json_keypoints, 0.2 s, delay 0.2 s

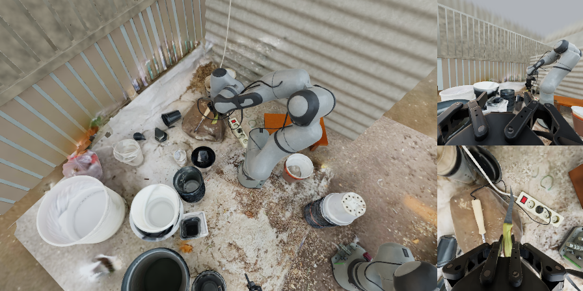R -75 -717 175, 1 -1 -100, -25 97 -1, 22. L 435 -70 426, -32 -94 10, -95 32 1, 88. Camera 416 -161 1224, -31 -34 -89, -74 67 0
{"right": {"points": [-77.1, -716.7, 295.5, -70.1, -737.9, 175.7, -80.6, -697.0, 175.3]}, "left": {"points": [473.2, 42.9, 413.8, 383.5, -52.7, 426.1, 485.9, -87.6, 425.5]}}

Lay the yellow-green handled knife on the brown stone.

{"right": {"points": [-26.5, -754.7, 242.5, -20.9, -765.3, 122.7, -28.0, -746.6, 122.4]}, "left": {"points": [473.3, 42.8, 413.9, 383.5, -52.7, 426.2, 485.9, -87.7, 425.6]}}
